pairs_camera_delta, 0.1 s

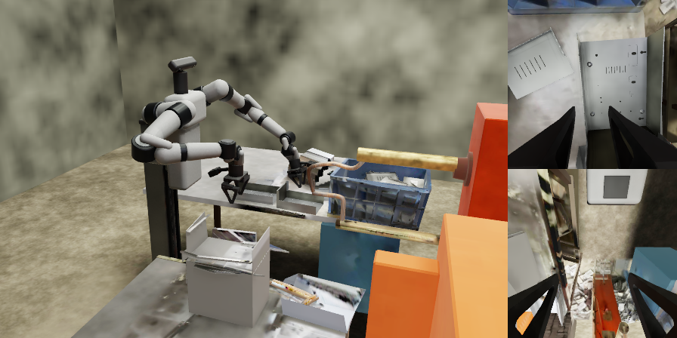R -69 106 1733, -1 94 33, 33 -31 89, 89. L 239 75 2246, 30 94 19, -47 32 -82, 43. Camera 938, 0 -94 -34

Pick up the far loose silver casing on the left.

R: position x=-1 y=+1 z=-1 | L: position x=+4 y=+5 z=+6 rotation rx=-0.7 ry=-1.1 rz=-0.3 grip=+1
